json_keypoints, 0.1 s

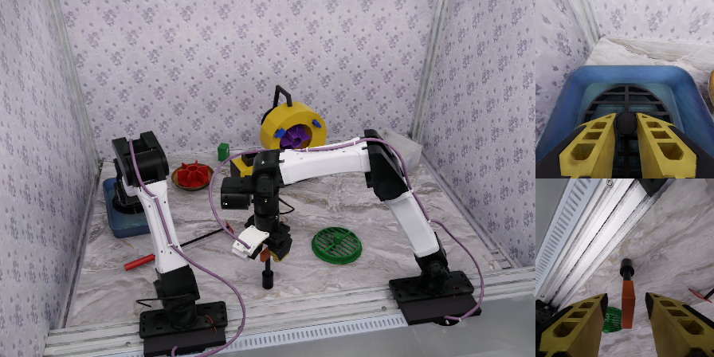R 90 92 114, 0 -2 -100, 72 70 -1, 46. L 504 447 39, 81 14 -57, 16 -99 0, 22. Camera -735 226 941, 80 -13 -58, -16 -99 0
{"right": {"points": [90.2, 93.4, 234.5, 66.1, 68.6, 114.9, 113.3, 114.4, 114.0]}, "left": {"points": [407.2, 430.7, 107.8, 507.5, 426.5, 38.9, 500.7, 467.6, 39.1]}}

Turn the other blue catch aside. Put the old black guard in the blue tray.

{"right": {"points": [92.7, 91.9, 233.4, 68.1, 66.3, 114.0, 116.1, 112.3, 112.8]}, "left": {"points": [406.8, 430.2, 106.6, 505.0, 434.5, 37.1, 502.1, 454.3, 37.0]}}
